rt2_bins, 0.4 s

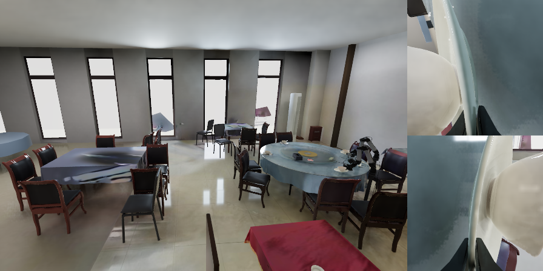R 376 -420 -34, 64 -68 -35, 25 -25 93, 6. L 309 486 -28, 49 77 -41, -35 -25 -90, 7. Camera 17 3953 1235, 67 -69 -25, -72 -70 0

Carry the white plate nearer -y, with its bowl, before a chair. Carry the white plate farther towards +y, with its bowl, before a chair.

0 128 128 128 128 128 129 255 139 150 117 125 128 133 255
